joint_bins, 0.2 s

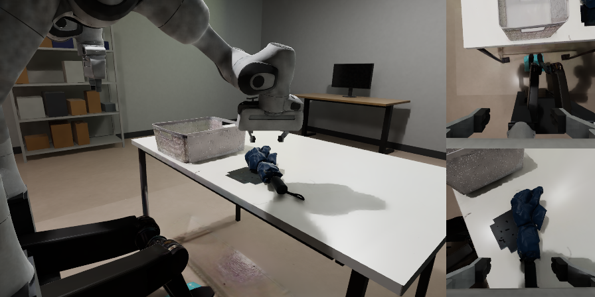R joints -5 36 1 -88 17 128 -30, 723 -260 153, 10 24 -96, 88 -48 -2, 78. L joints -1 -40 -1 -154 0 114 44, 333 243 299, 0 2 -100, -2 -100 -2, 78. Camera 113 -867 366, 56 78 -28, 81 -58 0

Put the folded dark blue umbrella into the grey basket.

128 135 127 134 131 130 120 255 128 128 128 128 128 128 128 255
